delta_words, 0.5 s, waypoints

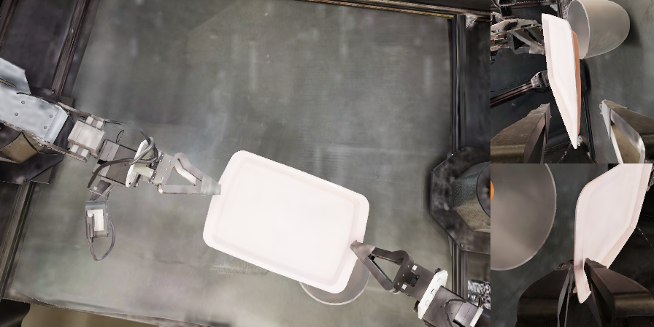R 163 512 1, -70 52 50, -49 -85 19, 7. L -52 493 84, 88 34 -34, -31 94 15, 46. Camera 698, 0 97 24, 100 0 0

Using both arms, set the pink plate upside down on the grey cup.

R right 0 tipaway 0 close 7 L right 28 down 13 near 13 tipaway 0 open 1
